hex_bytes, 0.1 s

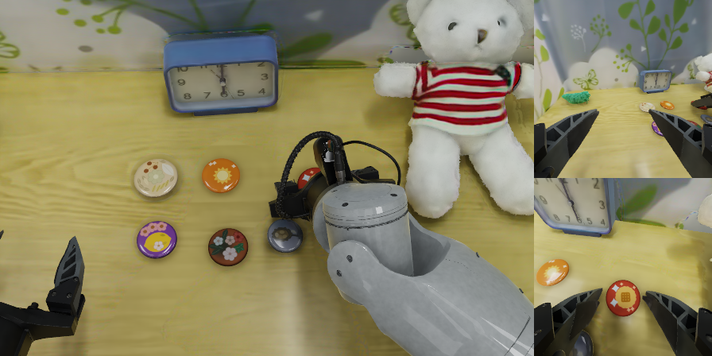R 67 778 375, -12 77 63, 98 0 19, 66. L -253 676 255, 12 28 95, 99 0 -13, 79. Camera 792, 0 90 44, 100 0 0

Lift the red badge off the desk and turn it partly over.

7F87FD803800800800285800800800800800800000
